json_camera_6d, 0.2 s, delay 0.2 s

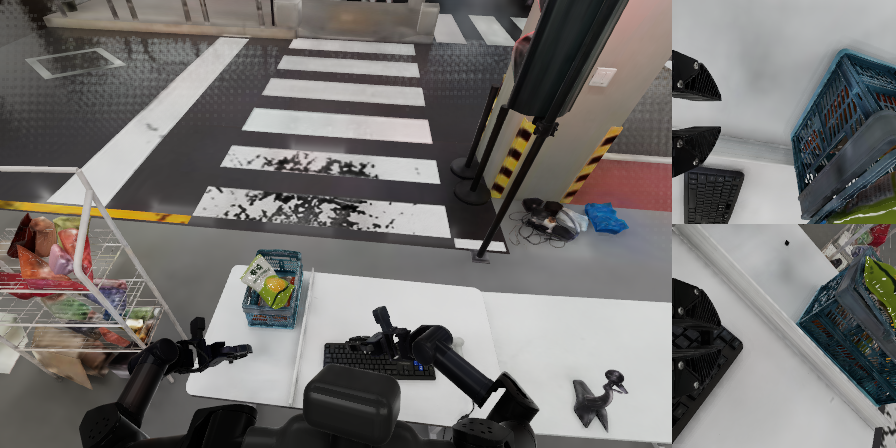R 56 446 1236, -70 23 67, 65 -19 74, 14. L -331 471 1220, 61 23 76, 71 -58 -40, 23. Camera 1332, 2 -69 -72
{"right": {"position": [0.056, 0.446, 1.236], "rotation": [-0.302, -0.953, 0.017, 0.647, -0.192, 0.738], "gripper": 0.014}, "left": {"position": [-0.331, 0.471, 1.220], "rotation": [-0.348, -0.782, 0.516, 0.712, -0.579, -0.398], "gripper": 0.023}}

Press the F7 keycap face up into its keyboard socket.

{"right": {"position": [0.081, 0.456, 1.272], "rotation": [-0.280, -0.943, 0.178, 0.772, -0.110, 0.626], "gripper": 0.000}, "left": {"position": [-0.375, 0.491, 1.251], "rotation": [-0.319, -0.819, 0.476, 0.814, -0.495, -0.306], "gripper": 0.024}}
